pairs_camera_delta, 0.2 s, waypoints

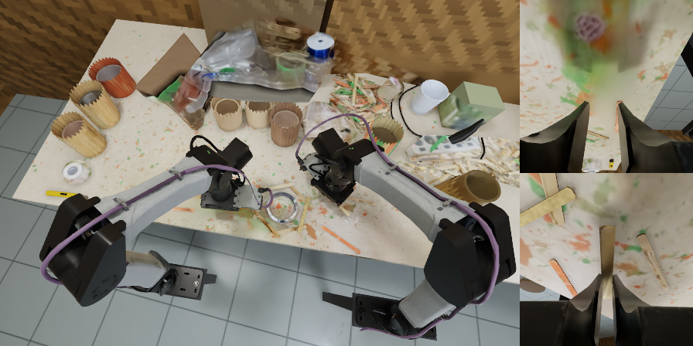R 221 83 724, 1 37 93, 71 -66 26, 10. L -135 79 718, -1 40 92, -12 91 -40, 29. Camera 747, 0 -39 -92

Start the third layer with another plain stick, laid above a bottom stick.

R: position x=-17 y=-6 z=-12 rotation rx=-1.5 ry=+0.5 rz=+0.9 grip=-10 | L: position x=-37 y=-8 z=-6 rotation rx=+0.0 ry=-3.8 rz=-8.9 grip=+1
